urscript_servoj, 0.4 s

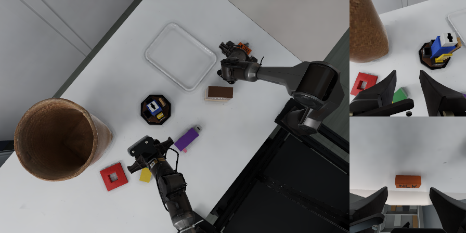R joints 16 114 -60 -48 58 -49, 334 -375 49, 3 -66 -75, 100 5 0, 83. L joints -30 93 -59 30 26 -38, 393 140 155, 62 -8 -78, -26 -96 -12, 46. Camera 335 44 938, 5 -6 -100, -77 -64 0
servoj([0.2709, 1.9879, -1.0418, -0.8426, 1.0130, -0.8468]) # right
rq_move(42) # right
servoj([-0.5302, 1.6294, -1.0319, 0.5154, 0.4463, -0.6594]) # left
rq_move(137) # left

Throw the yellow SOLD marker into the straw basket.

rq_move(41) # right
servoj([-0.6512, 1.7410, -1.2250, 0.4062, 0.6061, -0.6811]) # left
rq_move(138) # left
